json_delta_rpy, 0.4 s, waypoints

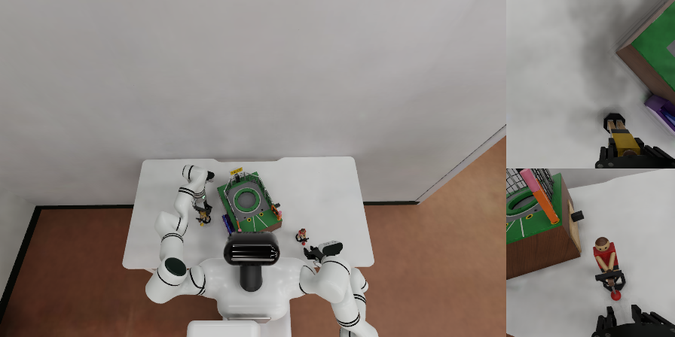R 192 -258 48, 54 38 -75, 30 -92 -25, 29. L 357 237 121, -13 4 -99, -34 -94 1, 31. Camera -129 -25 1441, 48 2 -88, -1 -100 -2

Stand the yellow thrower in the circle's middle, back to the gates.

{"right": {"position": {"x": 0.1, "y": -0.1, "z": 0.0}, "grip": 0.50}, "left": {"position": {"x": 1.9, "y": -16.6, "z": 49.8}, "rotation": {"roll": 0.0, "pitch": -0.2, "yaw": -12.0}, "grip": 0.32}}
